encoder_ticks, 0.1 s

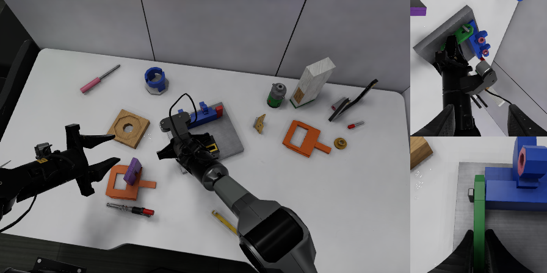R joints 48 134 -96 -18 26 27, 412 78 44, 45 30 -84, 53 -85 -1, 8. L joints -2 62 -37 -61 35 -50, 294 191 246, 64 -50 -58, 74 23 63, 45. Camera 101 -46 870, 38 6 -92, 16 -99 0
2590,3576,958,1845,2342,2358,8,2024,2753,1630,1351,2443,1478,45

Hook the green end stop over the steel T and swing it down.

2593,3595,963,1850,2353,2363,5,2024,2753,1630,1351,2443,1478,45
